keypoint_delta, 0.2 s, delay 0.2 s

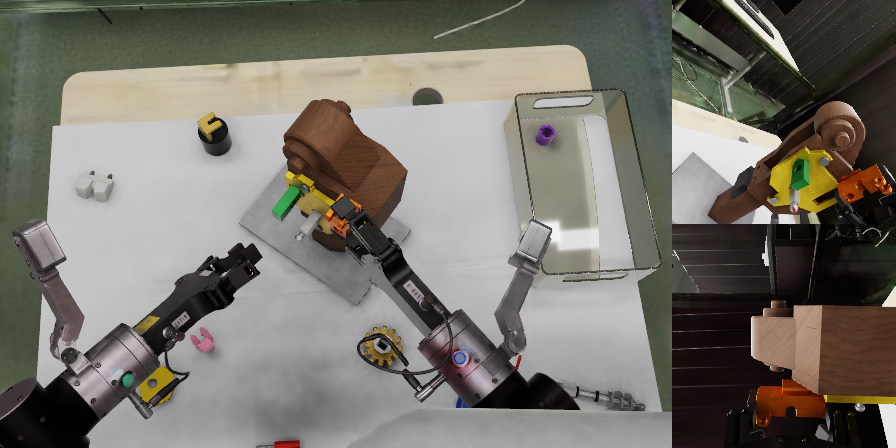R 11 684 234, -65 -2 76, -1 100 2, 60. L -100 739 214, 65 25 72, 58 -77 -26, 20. Camera 964, 0 95 32, 100 0 0

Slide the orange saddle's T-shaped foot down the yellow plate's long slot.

R500516500499544500501463498 L500500500502496499497503501
